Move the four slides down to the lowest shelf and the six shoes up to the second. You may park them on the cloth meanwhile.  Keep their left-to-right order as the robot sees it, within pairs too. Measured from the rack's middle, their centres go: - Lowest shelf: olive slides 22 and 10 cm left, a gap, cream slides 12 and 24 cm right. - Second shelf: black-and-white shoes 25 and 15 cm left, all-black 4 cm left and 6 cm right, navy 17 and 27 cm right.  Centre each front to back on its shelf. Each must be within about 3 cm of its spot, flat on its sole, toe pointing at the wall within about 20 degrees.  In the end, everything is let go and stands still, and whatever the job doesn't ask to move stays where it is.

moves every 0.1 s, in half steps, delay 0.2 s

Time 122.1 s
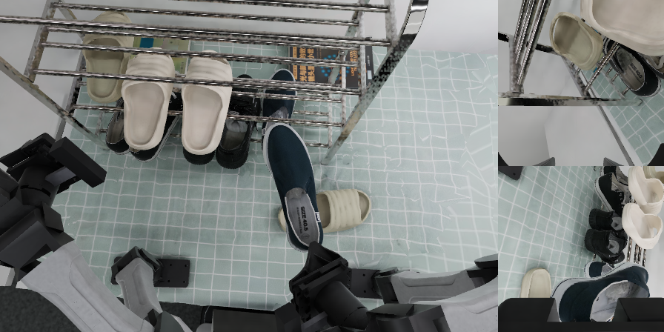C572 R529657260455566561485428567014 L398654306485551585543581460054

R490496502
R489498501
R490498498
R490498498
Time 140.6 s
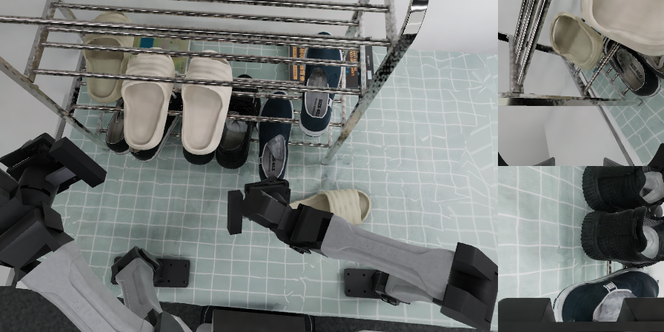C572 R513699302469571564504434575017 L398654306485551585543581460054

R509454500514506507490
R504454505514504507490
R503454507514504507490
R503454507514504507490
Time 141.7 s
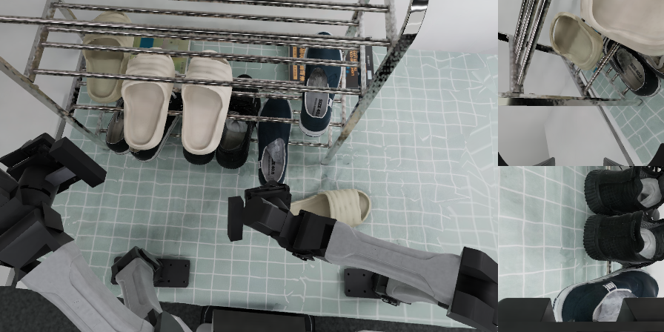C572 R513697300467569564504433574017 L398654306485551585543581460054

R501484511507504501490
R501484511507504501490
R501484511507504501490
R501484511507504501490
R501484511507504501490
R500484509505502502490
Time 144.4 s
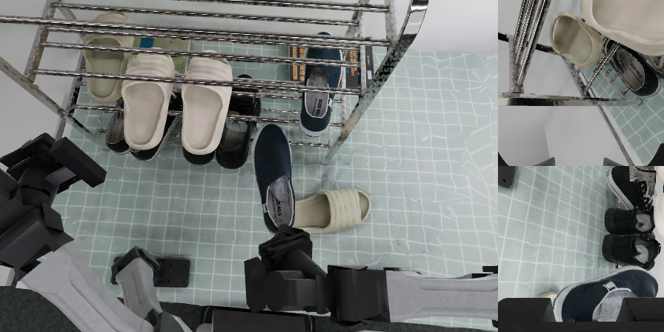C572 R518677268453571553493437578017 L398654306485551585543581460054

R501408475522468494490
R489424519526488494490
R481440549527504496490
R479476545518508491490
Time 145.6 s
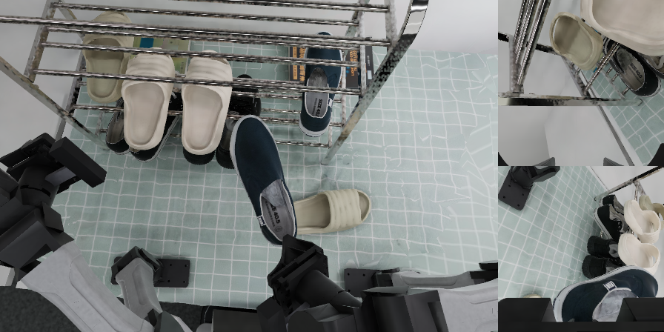C572 R516655262442564551482429568017 L398654306485551585543581460054

R487508502
R488506499
R492500497
R494498496
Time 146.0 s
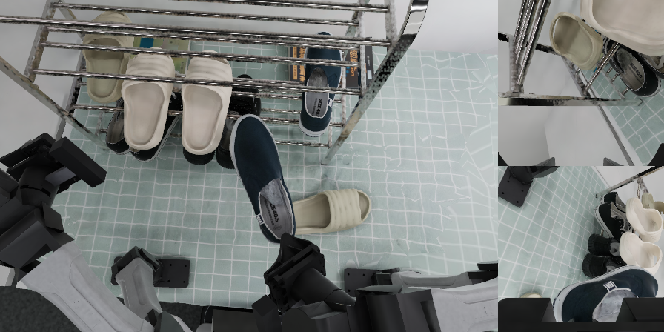C572 R516657263444565552480429568017 L398654306485551585543581459054

R494496496
R494498496
R494496496
R494498496
R494496496
R494496496
R494496496
R494498496
R494496496
R494498496
R494498496
R495498498
R495498498
R495498498
R485490511501506506490
R477480526502510510490
R469482557506522508490
R466484578508530507490
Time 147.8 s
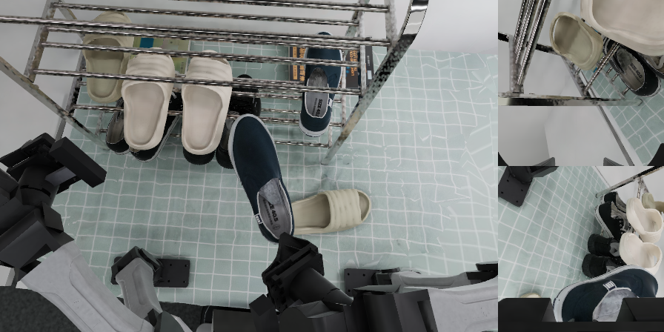C572 R515656264445565552481429568017 L398654306485551585543581460054

R466494596507538506490
R469500603507542506490
R470506605503540507490
R471508602498538510490
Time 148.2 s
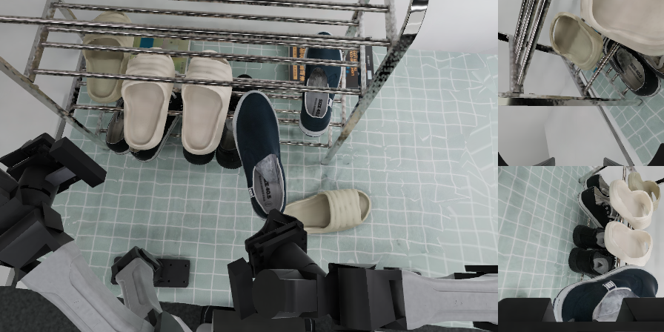C572 R510656277454564562493428569017 L398654306485551585543581459054

R475506596495526509490
R477502588494514505490
R487496575493502503490
R490490569493494503490
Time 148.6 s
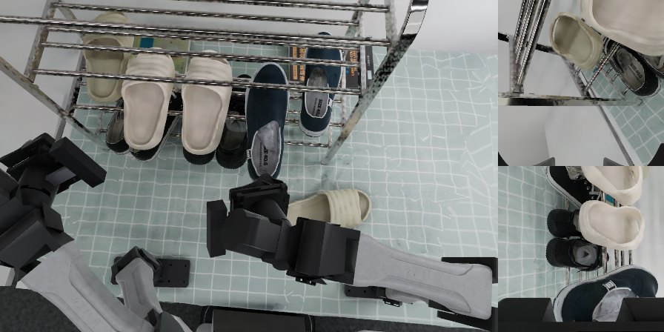C572 R507658295467564570506428569017 L398654306485551585543581459054

R499490563492492502490
R506492564489490501490
R508496560488492499490
R513502556487492495490
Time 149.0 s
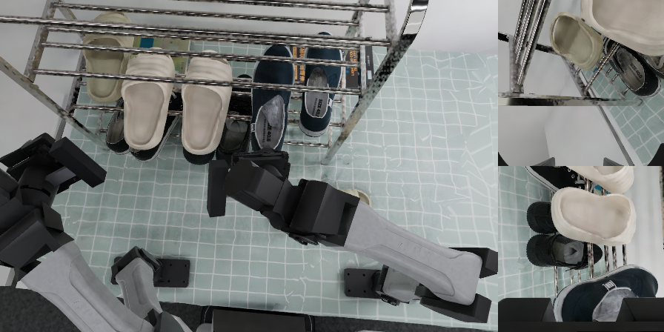C572 R508657308470566569509430571017 L398654306485551585543581459054

R511506548488492494490
R508508540489490496490
R497508537495492503490
R486504535498492510490
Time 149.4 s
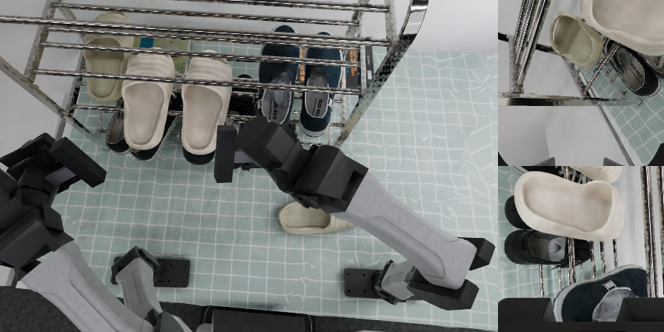C572 R512655319471568567510432573017 L398654306485551585543581459054

R485510520500494509490
R486518509500494509490
R484526494495494504490
R490536483492496502490
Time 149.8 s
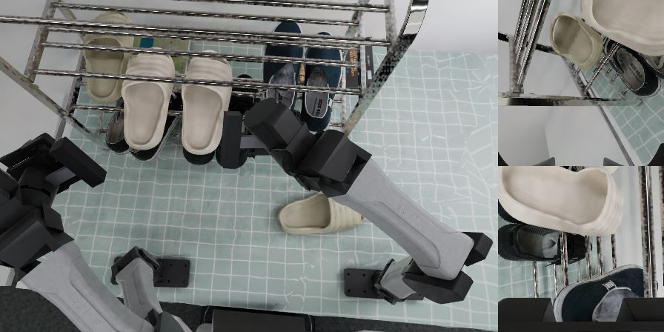C572 R514656325471569566510433574017 L398654306485551585543581459054

R492522484493496503490
R492518484495496503490
R491512486495496504490
R491510486495496504490
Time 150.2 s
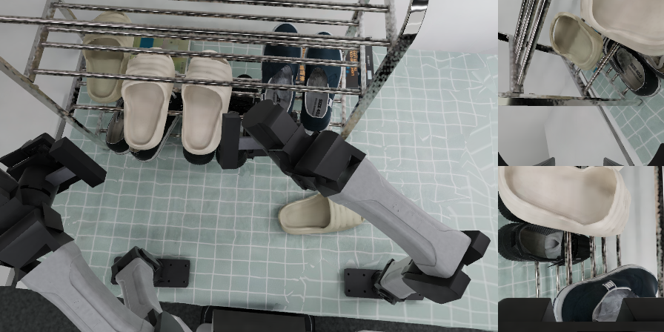C572 R513660325472570565508434575017 L398654306485551585543581459054

R491510486495498504490
R491510486495496504490
R491510486496496506490
R491510486495498504490
R491510486495496504490
R491508486496496506490
R491508486496498506490
R491508486496496506490
R491508486496496506490
R491508486496496506490
R491508486496498506490
R491508486496498506490
R492504488496498506490
R493500490499498507490
R493498490499498507490
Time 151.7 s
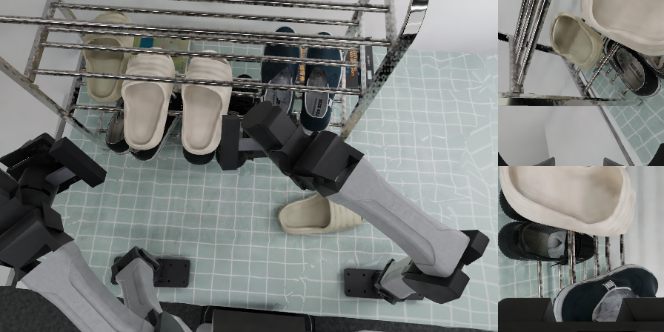C572 R513661324472571564507435576017 L398654306485551585543581459054

R493498490499498507490
R493496490499498507490
R493496490499498507490
R493496490499498507490
R493496490499498507490
R493496490499498507490
R497494499499498507514
R499490507499498507514
R498490505499496507535
R501502497494496501521
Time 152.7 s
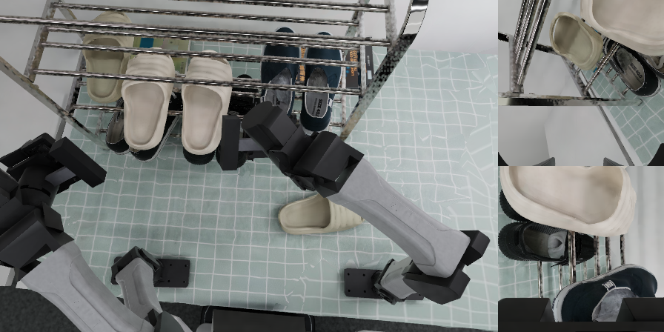C572 R513660325471570565508434575025 L398654306485551585543581459054

R504508494490496498512
R507512492489498496500
R507512492489498496500
R507512492489498496500
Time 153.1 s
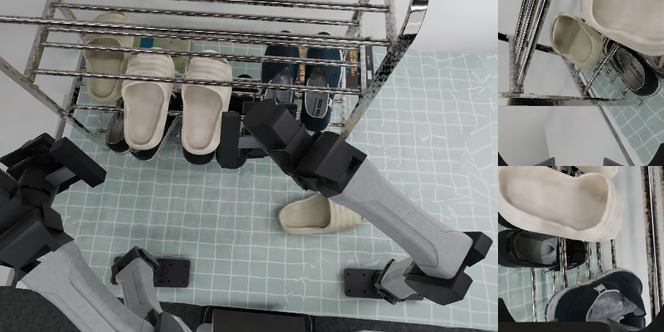C572 R512658326469567567510432573054 L398654306485551585543581459054

R507512492489498496500
R518506476488498494500
R528502460485500492500
R533484447489502492500
R535462437496506495500
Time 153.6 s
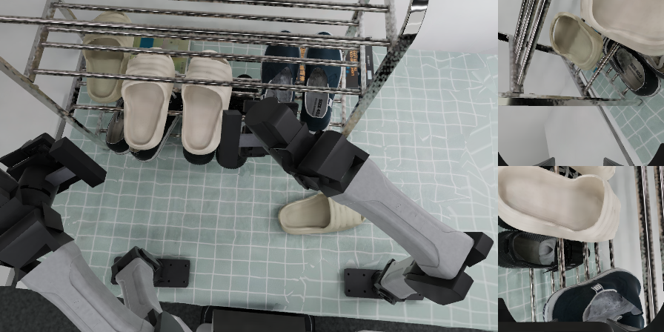C572 R512657326468567567510432573054 L398654306485551585543581459054

R510438451512500497500
R486426467527496496500
R432460501544492490500
R385498532559492483500
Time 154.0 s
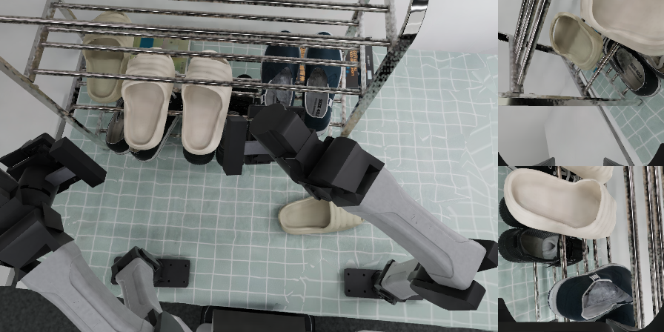C572 R513650320467565568510431571054 L398654306485551585543581459054

R350520547567496484493
R332540553572500484493
R342556546566504485488
R360556535561504489490
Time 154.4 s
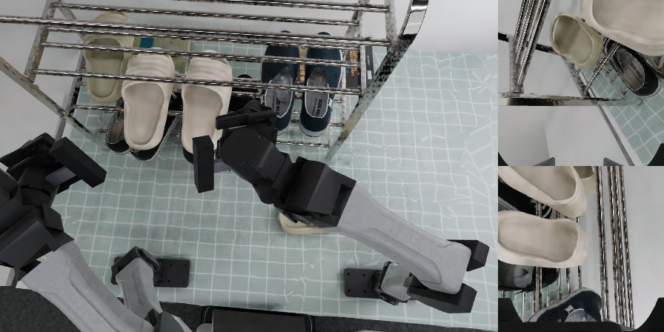C572 R497644322462544582505413549047 L398654306485551585543581459054

R405542525541504494500
R440534517522504496500
R473526508511504495500
R485526505505504496500
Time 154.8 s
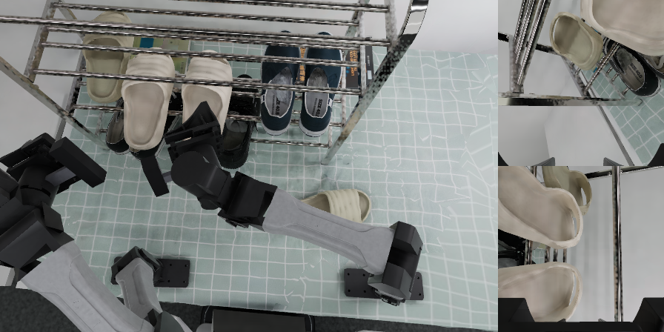C572 R476652328462523590500403525036 L398654306485551585543581459054

R487532502501504493500
R487538502500502491500
R488542499498502490500
R488544499498502490500
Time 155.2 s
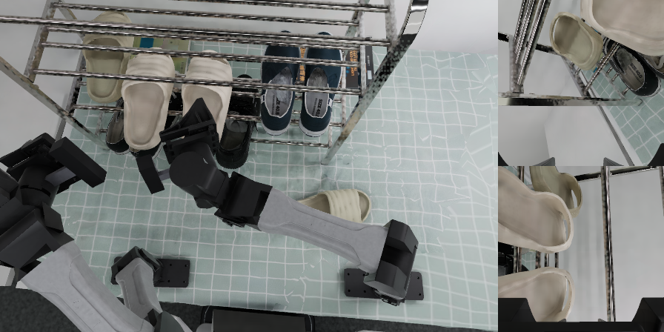C572 R475649329462518591503402521036 L398654306485551585543581459054

R488546499497502488500
R488546499497502488500
R489546501497502488500
R489546501497502488500
R488546499497502488500
R488548499497502488500
R488548499497502488500
R488548499497502488500
R488548499496502486500
R488548499496502486500
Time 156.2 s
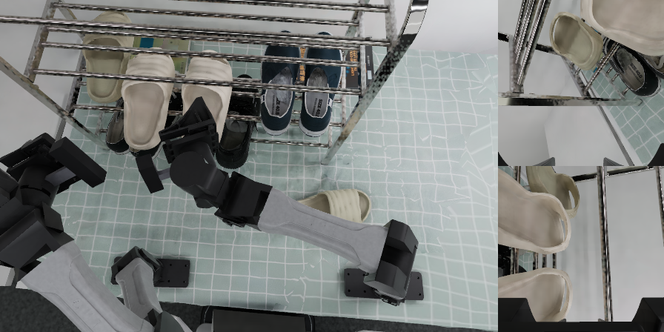C572 R475649329462517591504402520036 L398654306485551585543581459054

R490546498497502488500
R492540497497502488500
R492538497497502488500
R492538497497502488500
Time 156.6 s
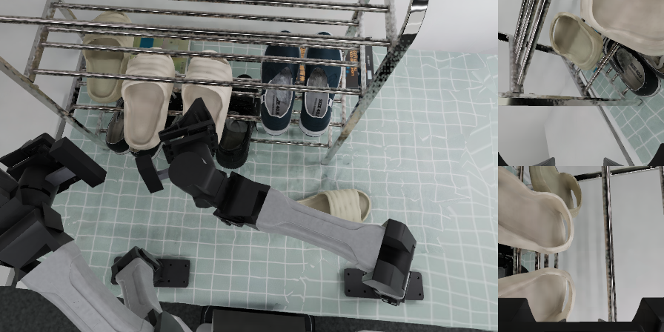C572 R474650329463518591503402520036 L398654306485551585543581459054

R492538497496500491500
R492538497496500491500
R490538498495500489500
R490538498496500491500
R490538498496500491500
R487538506497502493500
R484538517497504495500
R476542529497502495500
R471540536
R479536545
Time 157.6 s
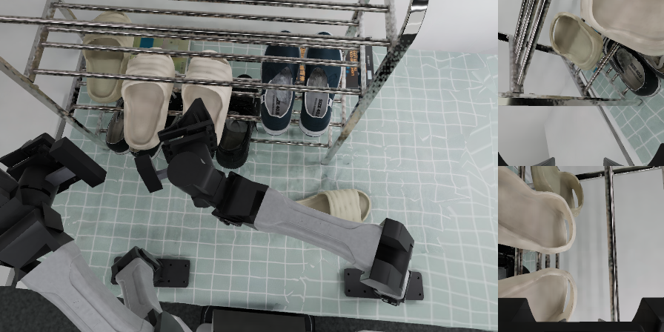C572 R473651329463518591502402520036 L398654306485551585543581459054

R485528552500500496500
R492526553499498494500
R488526550498496492500
R488530545496494491500
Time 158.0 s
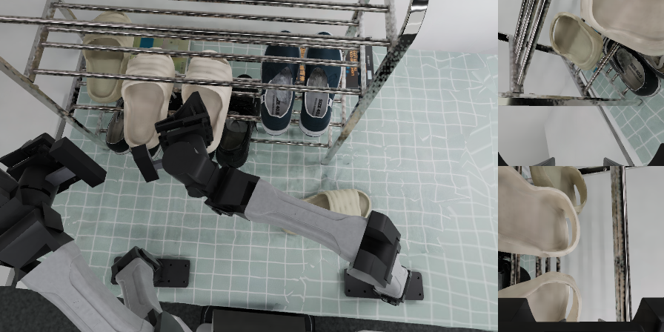C572 R472654336466518592502402520036 L398654306485551585543581459054

R488532545496494491500
R491538542494494487500
R490544540491494486500
R492544535491496486500
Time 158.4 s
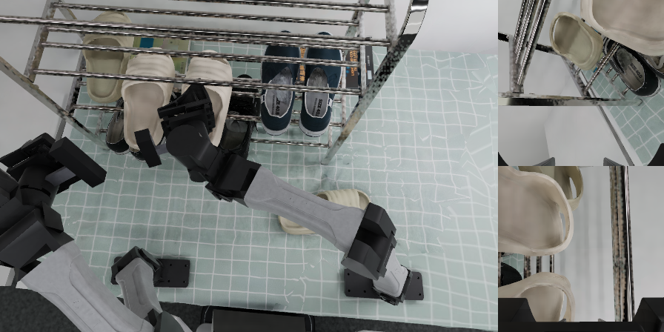C572 R473653342466517593502402519035 L398654306485551585543581459054

R497542530492498488500
R498538519492498488500
R497538517492498488500
R497538517493498490493
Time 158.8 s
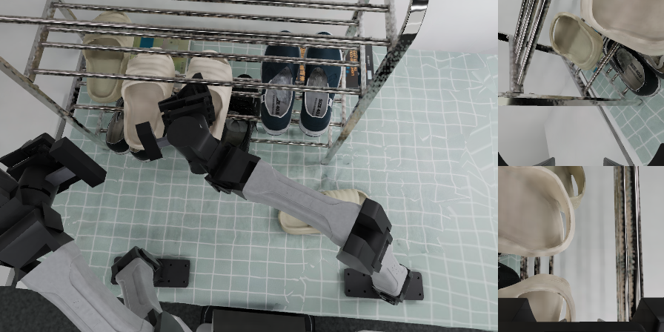C572 R473654346466518592501402519035 L398654306485551585543581459054

R495538518493498490493
R494538516493498490487
R493534512493496490487
R494530510494496492487
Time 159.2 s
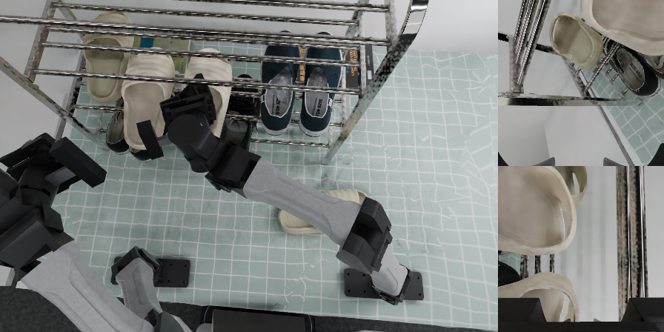C572 R473655347466519592500402520024 L398654306485551585543581459054

R494526507494496492493
R494526507497498493495
R494526505497498493495
R494524505497498493495
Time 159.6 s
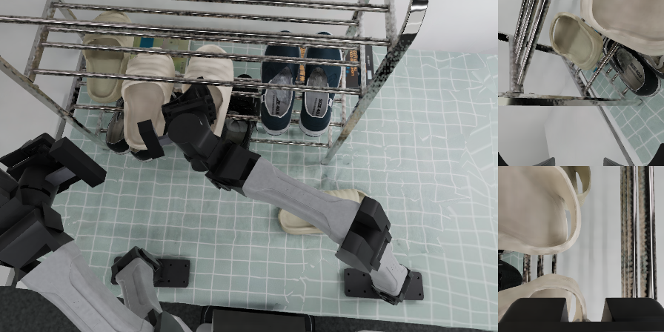C572 R473656347466520592499402520005 L398654306485551585543581459054

R494524505497498493495
R494520501497498493514
R494516496497498493495
R495504485497500495495
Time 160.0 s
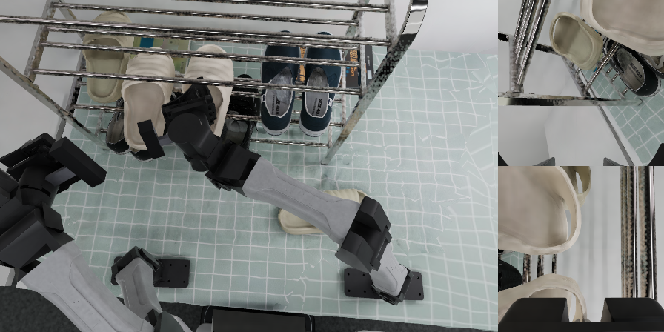C572 R473656347466520592499402520005 L398654306485551585543581459054

R493490470498500496494
R495484467497500499495
R498474463498502501495
R498482472499500503495
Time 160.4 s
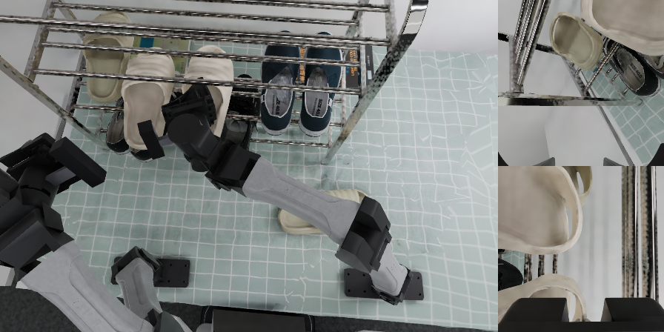C572 R473656347466520592498402521005 L398654306485551585543581459054

R500488487499502503514
R506488493500502504495
R506488495500502504495
R506486495500502504495
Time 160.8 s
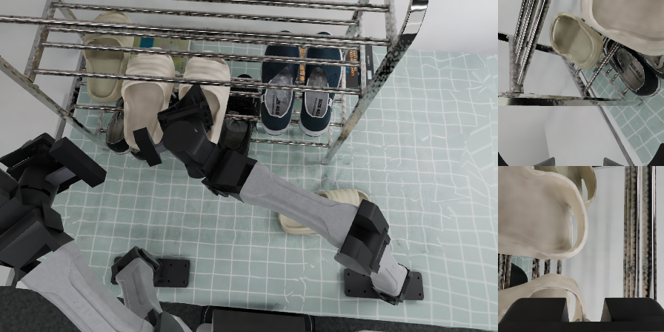C572 R471657344466521591497402521006 L398654306485551585543581459054

R506486495500502504495
R506486493500502504495
R506488493500502504495
R506488493500502504514
R506488493500502504495
R506486493500502504495
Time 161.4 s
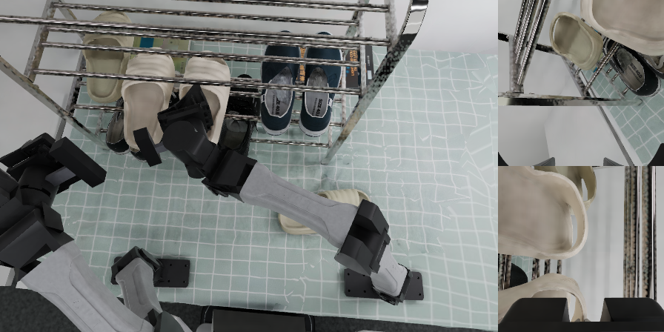C572 R471657344466521591497402521005 L398654306485551585543581459054

R506488493500502504495
R506488495499502503495
R506486495499502503495
R507486497499502503495
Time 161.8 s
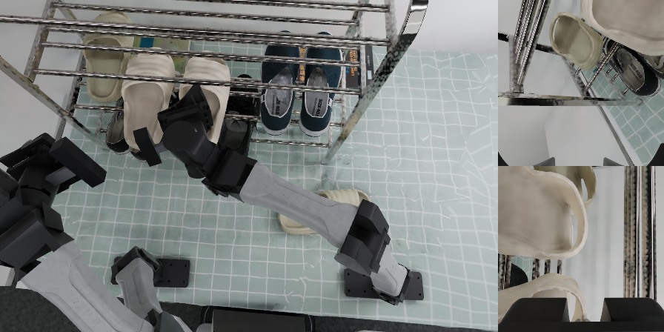C572 R471657344466521591497402522005 L398654306485551585543581459054

R506486495499502503514
R506486495499502503495
R506486495501502502495
R506486495501502502495
R507486497501502502495
R507486497499502503495
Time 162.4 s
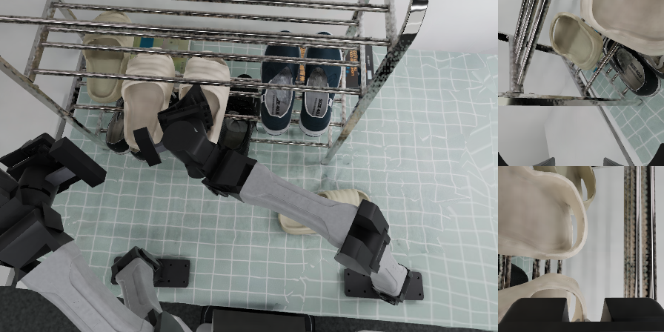C572 R471657344466521591498402522005 L398654306485551585543581459054

R507486497499502503495
R506486495499502503514
R506486495501502502495
R506486495501502502495
R506486495501502502495
R506486495501502502495
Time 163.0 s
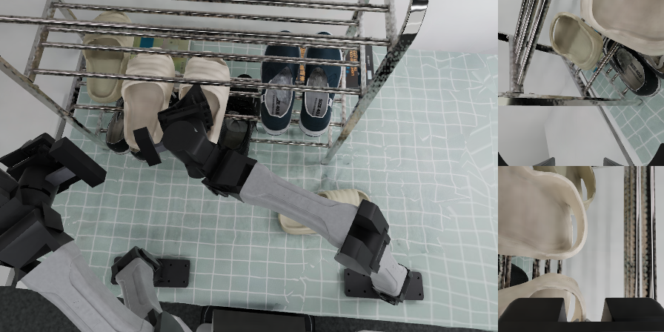C572 R471657344466521591498402522006 L398654306485551585543581459054

R506486495501502502495
R508478483505504497495
R509470472510504493514
R513466443511504490496
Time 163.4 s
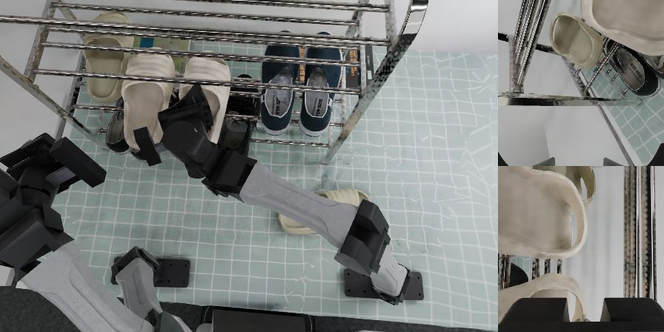C572 R471657344466521592498402522005 L398654306485551585543581459054

R518464421510502489495
R536468393506502493494
R551470379502502499495
R567478369500502500495
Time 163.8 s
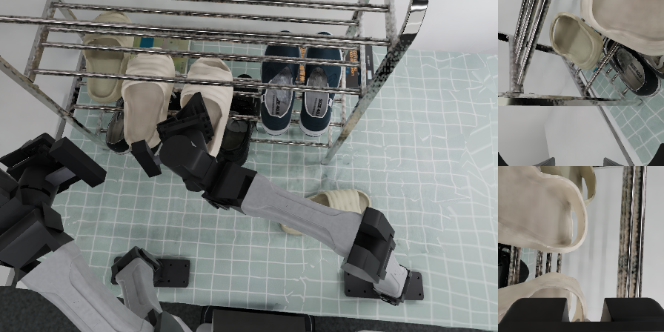C572 R473655335468520593493402519005 L398654306485551585543581459054

R573488368498502501495
R575504369498500501514
R575522369499500498496
R572544382497496499495
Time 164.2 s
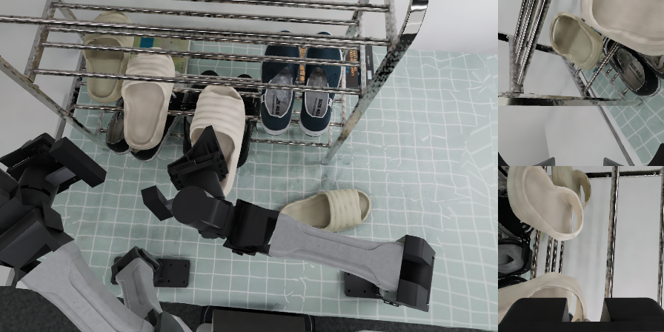C572 R481649313466519592493402518005 L398654306485551585543581459054

R568556395497494504494
R568570424494494507495
R565578445492496511495
R559588481490496511495
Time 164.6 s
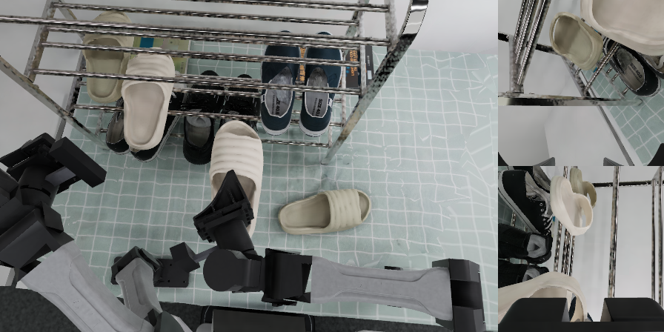C572 R492653293460520590492402518005 L398654306485551585543581459054

R554596508488496512514
R549592528494496505495
R542582542497496499495
R531560538498498496494
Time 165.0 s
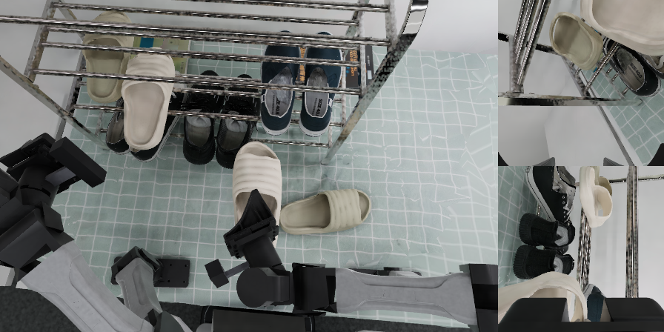C572 R503667289458522588494403522006 L398654306485551585543581459054

R519542526499498494495
R502522510499496498495
R497514504499494498495
R497514504499494498514
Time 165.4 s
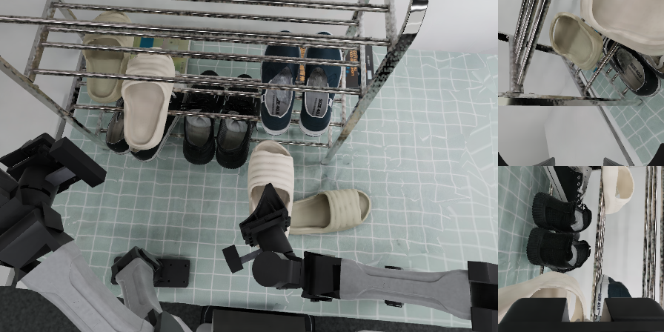C572 R510676294462524589492403523005 L398654306485551585543581459054

R497516504498494496495
R499516503498494496495
R499518503498496496494
R500518504498496496495
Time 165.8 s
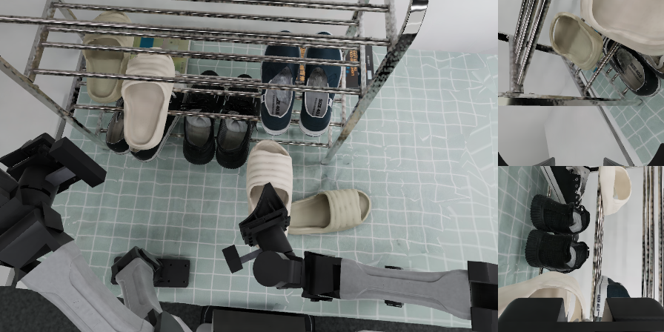C572 R509675294461524589493403523006 L398654306485551585543581459054

R502518504500496496495
R502518504500496496495
R502518504499496494514
R502516504497496495495
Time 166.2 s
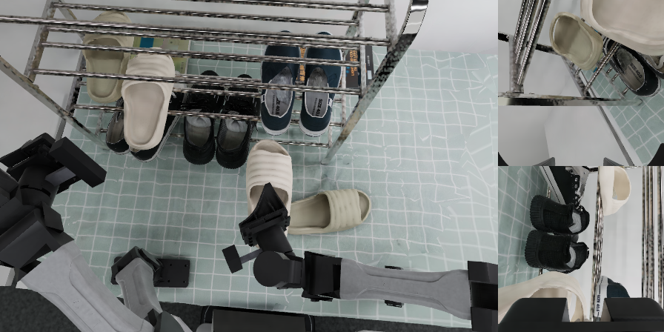C572 R509675294461523589494403523005 L398654306485551585543581459054

R500516504497496495495
R500516504497496495494
R499516503497496495495
R499516503497496495495
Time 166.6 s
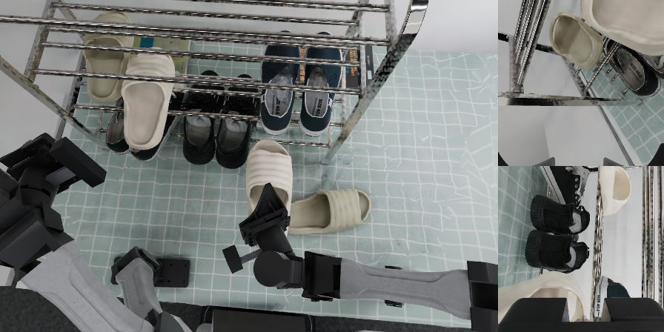C572 R509675294461523589493403523005 L398654306485551585543581459054

R499516503497496495495
R499516503497496495514
R499516503497496495496
R501516502499496494495
R503514501500498496494
R503512501500498496495
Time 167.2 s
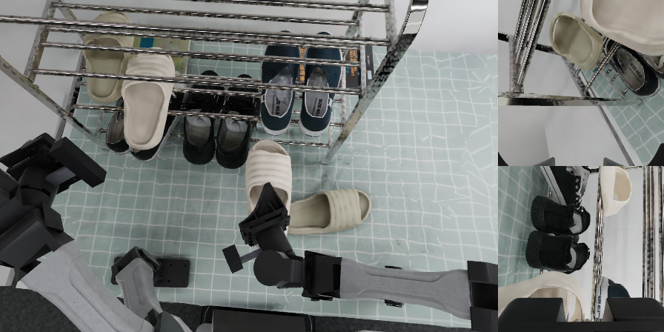C572 R509676294460524588493403523007 L398654306485551585543581459054

R500506500501498497495
R500504500499498498495
R501504502499500498514
R501504502500500500496
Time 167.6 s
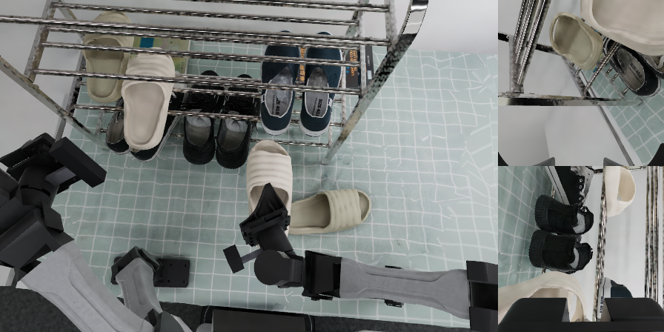C572 R509677294460525588492403523005 L398654306485551585543581459054

R501506511502498499495
R500510520503496501494
R508522540505496502495
R514530558509498500495
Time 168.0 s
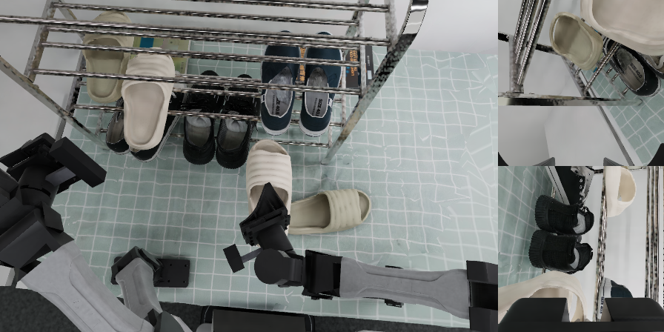C572 R509677295459525588491403523005 L398654306485551585543581459054

R521528572512498501495
R522524580516498501514
R521526581518496500496
R521528581519494498495
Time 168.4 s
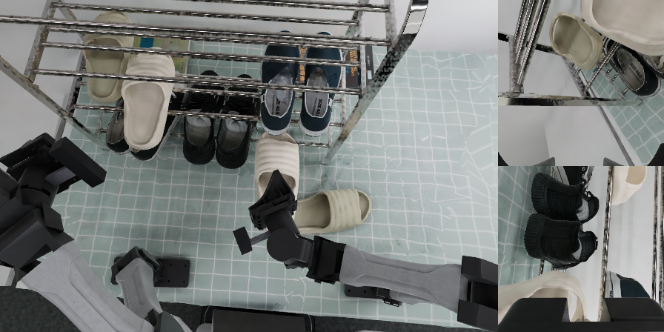C572 R515682305462523590492403521005 L398654306485551585543581459054

R521528578519492498494
R521526577517492499495
R517516578515492499495
R513508578513490500495
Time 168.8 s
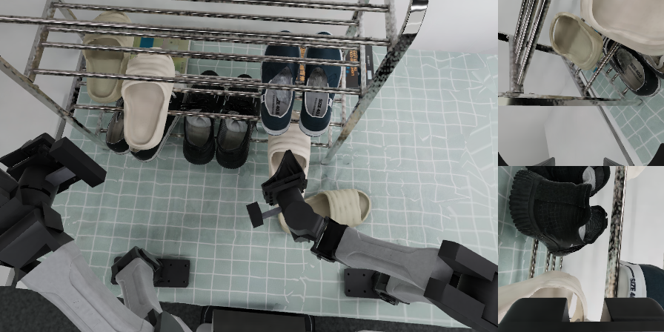C572 R524688319466518592490402515005 L398654306485551585543581459054

R505494577511490504514
R499486573509492505496
R491500562501492502495
R486512555493492499494
